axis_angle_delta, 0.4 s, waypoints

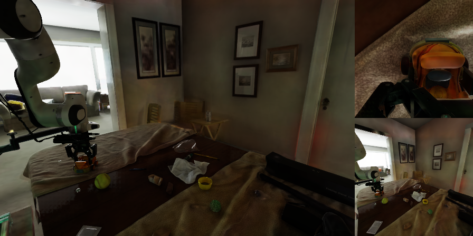R 350 433 53, -2 1 -100, -79 61 3, 65. Camera 203 -467 487, 63 73 -26, 76 -65 -2

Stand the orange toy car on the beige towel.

position: 0.3 0.1 -0.7; rotation: -0.65 -0.69 -0.32 1.5; gripper: 2.5
